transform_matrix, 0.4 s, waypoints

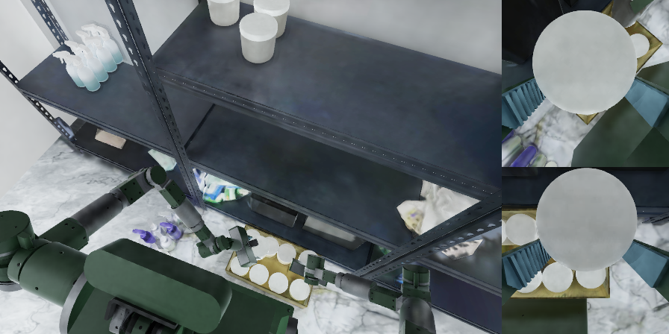R 348 -261 233, 36 -1 -93, -6 -100 -1, 86. L 326 -15 302, 27 -32 -91, -76 -65 0, 86. Camera 37 -109 1578, 46 17 -87, 34 -94 0
right matrix: 0.932 -0.061 0.359 0.348 -0.061 -0.998 -0.012 -0.261 0.359 -0.011 -0.933 0.233; gripper: 0.086
left matrix: 0.586 -0.764 0.270 0.326 -0.695 -0.645 -0.317 -0.015 0.416 -0.002 -0.909 0.302; gripper: 0.086

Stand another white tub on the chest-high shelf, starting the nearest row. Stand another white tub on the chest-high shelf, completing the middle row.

right matrix: 0.934 -0.037 0.357 0.338 -0.038 -0.999 -0.004 -0.268 0.356 -0.010 -0.934 0.283; gripper: 0.045
left matrix: 0.629 -0.718 0.299 0.334 -0.654 -0.696 -0.296 0.015 0.421 -0.009 -0.907 0.336; gripper: 0.045
